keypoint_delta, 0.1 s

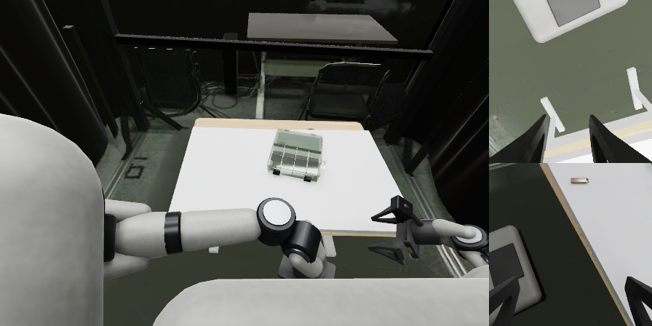R 346 582 306, -68 66 32, 43 0 90, 90. L 127 577 178, 0 100 1, -91 0 41, 38. Base. Camera 684, 1 72 69, 100 -1 0

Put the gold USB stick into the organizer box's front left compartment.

R500500500502500504498500496 L500500500496500502504500498 B510500500
